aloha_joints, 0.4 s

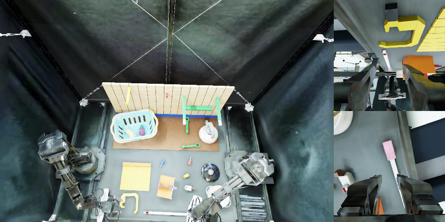R joints 36 14 10 3 64 -127, -248 -141 79, -5 -2 -100, -95 30 4, 28. L joints -70 -7 51 -111 -47 64, -230 230 91, -7 -74 -66, 100 -9 0, 44. Camera -216 12 1228, 44 -1 -90, 2 -100 2
[-1.225, -0.128, 0.891, -1.938, -0.822, 1.112, 0.68, 0.627, 0.248, 0.179, 0.061, 1.117, -2.218, 0.44]

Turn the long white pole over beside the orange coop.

[-1.225, -0.128, 0.891, -1.938, -0.822, 1.112, 0.69, 0.610, 0.409, -0.021, 0.007, 1.161, -2.478, 0.43]
